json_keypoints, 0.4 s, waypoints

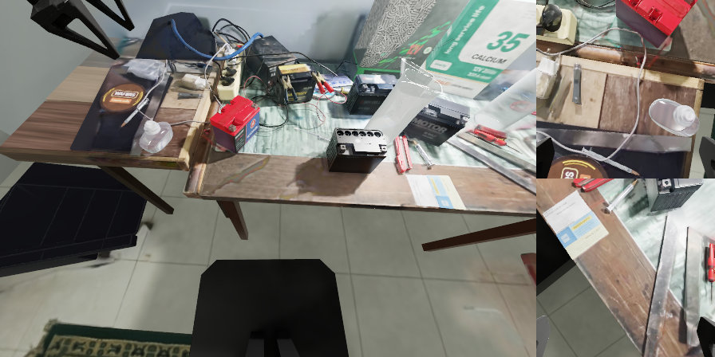R 397 -564 233, 29 34 -89, 77 -63 1, 99. L 602 285 232, 4 -42 -91, -99 -10 0, 99. Base. Camera 217 26 399, 49 -3 -87, -1 -100 2
{"right": {"points": [362.6, -604.8, 340.7, 351.0, -526.0, 232.9, 443.4, -601.6, 233.8]}, "left": {"points": [597.4, 334.8, 340.6, 543.1, 279.0, 231.5, 661.7, 291.0, 231.5]}, "base": [0.0, 0.0, 0.000]}

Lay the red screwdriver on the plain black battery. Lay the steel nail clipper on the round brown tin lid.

{"right": {"points": [362.3, -604.6, 340.7, 350.9, -525.8, 232.8, 443.3, -601.4, 234.0]}, "left": {"points": [597.4, 334.9, 340.5, 543.1, 278.8, 231.6, 661.7, 291.0, 231.4]}, "base": [20.4, -1.1, 0.004]}
